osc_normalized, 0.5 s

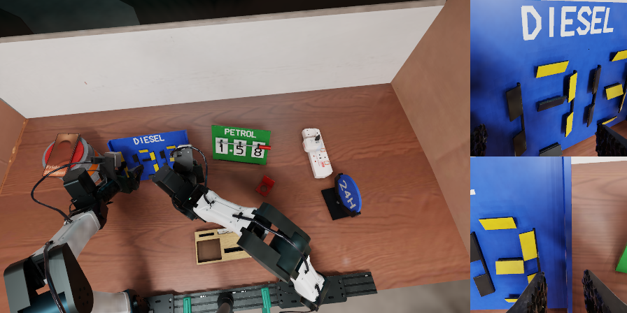R 425 86 130, 87 5 -49, 5 -100 -1, 26. L 425 270 123, 79 -42 -44, -36 -91 23, 70. Camera 49 -50 878, 45 -3 -89, -10 -99 -2

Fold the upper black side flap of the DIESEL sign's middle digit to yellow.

[-0.004, 0.006, 0.001, 0.000, 0.000, 0.000, 0.46, 0.000, 0.000, 0.000, 0.000, 0.000, 0.000, -0.47]
